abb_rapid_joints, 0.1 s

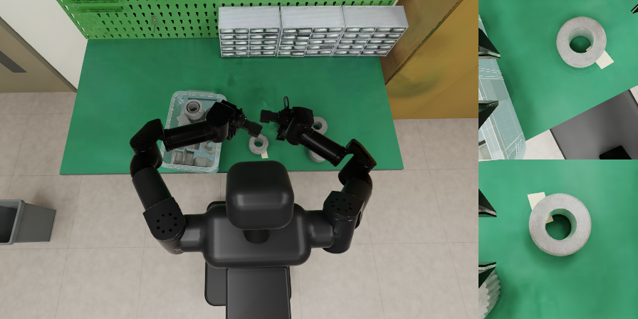R joints -46 -37 65 -98 13 60 72, 471 -165 115, 2 16 -99, 99 -15 0, 48. L joints -72 31 -91 -105 -12 45 -83, 446 64 194, 1 0 -100, -87 49 0, 46. Camera -34 40 1261, 32 0 -95, -3 -100 -1
T_ROB_R: MoveAbsJ [-45.7,-37.1,65.0,-98.1,13.4,60.1,72.2], vmax, fine, tool0;
T_ROB_R: g_MoveTo 48.4;
T_ROB_L: MoveAbsJ [-72.5,31.0,-90.8,-104.5,-12.0,45.0,-82.6], vmax, fine, tool0;
T_ROB_L: g_MoveTo 45.7;

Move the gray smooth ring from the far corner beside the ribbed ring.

T_ROB_R: MoveAbsJ [-45.7,-35.3,66.5,-100.5,14.5,63.4,72.2], vmax, fine, tool0;
T_ROB_R: g_MoveTo 48.6;
T_ROB_L: MoveAbsJ [-73.7,34.6,-89.8,-106.5,-11.1,43.0,-83.7], vmax, fine, tool0;
T_ROB_L: g_MoveTo 45.6;
